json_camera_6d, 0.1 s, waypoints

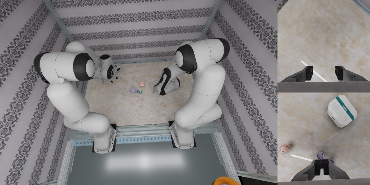R 230 -25 1090, 4 50 87, 94 -31 13, 5. L -228 -118 1064, 5 49 87, 73 -61 31, 47. Camera 981, -5 -49 -87
{"right": {"position": [0.230, -0.025, 1.090], "rotation": [-0.336, -0.810, 0.480, 0.941, -0.312, 0.132], "gripper": 0.005}, "left": {"position": [-0.228, -0.118, 1.064], "rotation": [-0.683, -0.619, 0.387, 0.729, -0.613, 0.305], "gripper": 0.047}}

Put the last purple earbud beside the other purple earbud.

{"right": {"position": [0.230, -0.026, 1.088], "rotation": [-0.336, -0.810, 0.480, 0.941, -0.312, 0.132], "gripper": 0.013}, "left": {"position": [-0.228, -0.117, 1.065], "rotation": [-0.681, -0.613, 0.401, 0.730, -0.612, 0.304], "gripper": 0.048}}
